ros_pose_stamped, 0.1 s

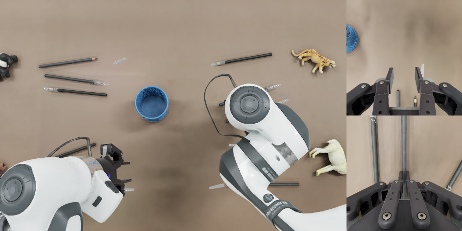R 541 -194 22, 7 -21 -98, -95 -32 0, 7. L 391 126 112, 1 -31 -95, -100 -8 1, 39. Camera 437 13 883, 12 -1 -99, -1 -100 1
right_pose: {position: {x: 0.5410, y: -0.1936, z: 0.0219}, orientation: {x: 0.807, y: -0.580, z: 0.089, w: 0.065}}
right_gripper: {position: 0.0071}
left_pose: {position: {x: 0.3909, y: 0.1257, z: 0.1117}, orientation: {x: 0.726, y: -0.669, z: 0.112, w: 0.113}}
left_gripper: {position: 0.0395}

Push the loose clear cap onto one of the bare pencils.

right_pose: {position: {x: 0.5411, y: -0.1936, z: 0.0220}, orientation: {x: 0.807, y: -0.580, z: 0.089, w: 0.065}}
right_gripper: {position: 0.0003}
left_pose: {position: {x: 0.3923, y: 0.1243, z: 0.1129}, orientation: {x: 0.726, y: -0.669, z: 0.112, w: 0.113}}
left_gripper: {position: 0.0397}
